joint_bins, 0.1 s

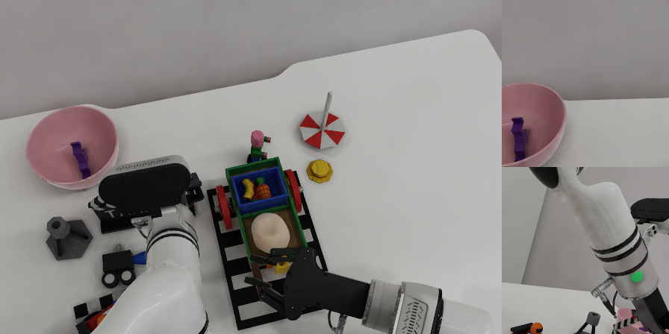R joints 0 104 -145 -71 -2 -38 1, 288 12 167, 53 84 -12, 82 -47 33, 21. L joints -36 -111 144 83 13 -64 -85, 467 100 118, 77 -3 -64, -4 -100 0, 37. Camera 111 68 804, 45 -11 -89, -25 -97 0

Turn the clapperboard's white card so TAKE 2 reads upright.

132 126 128 123 132 135 136 88 132 137 128 144 126 128 130 0
